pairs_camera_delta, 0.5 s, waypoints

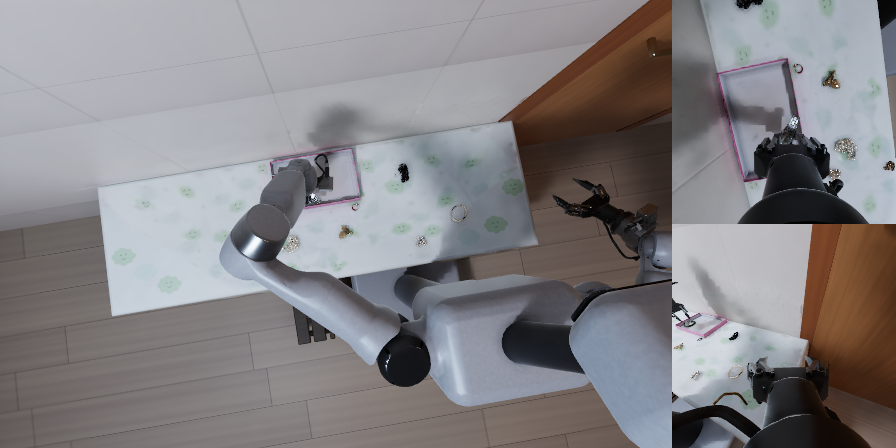R 710 -113 1067, -45 -60 66, 84 -54 8, 88. L -100 -104 1229, 0 8 100, -2 100 -8, 37. Camera 1284, 0 -8 -100

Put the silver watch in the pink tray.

L: position x=-1 y=-10 z=+15 rotation rx=+0.3 ry=-0.5 rz=-1.8 grip=-4
